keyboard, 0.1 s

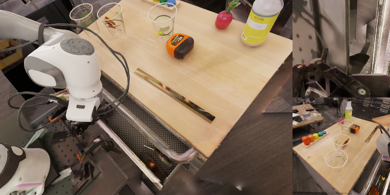R -307 548 180, -31 91 -29, 67 42 62, 87. Camera 451, -18 86 47, 98 20 0

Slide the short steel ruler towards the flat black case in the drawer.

> d1 s2
